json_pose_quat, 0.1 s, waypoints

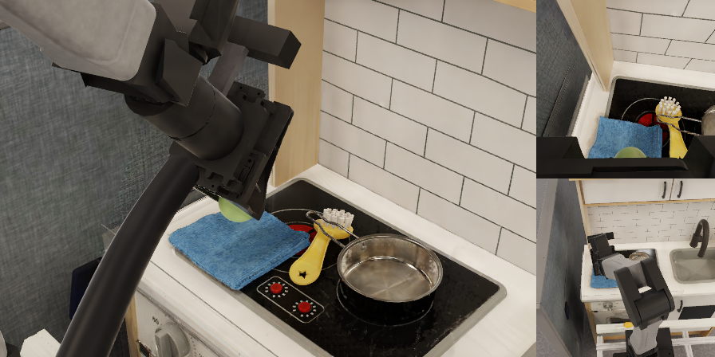R 352 117 60, 67 10 -74, 16 -99 0, 38. Camera -64 -347 502, 59 59 -55, 71 -70 0
{"arm": {"position": [0.352, 0.117, 0.060], "rotation": [0.027, -0.929, -0.074, -0.362], "gripper": 0.038}}

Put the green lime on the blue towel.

{"arm": {"position": [0.357, 0.119, 0.036], "rotation": [0.025, -0.929, -0.072, -0.363], "gripper": 0.028}}
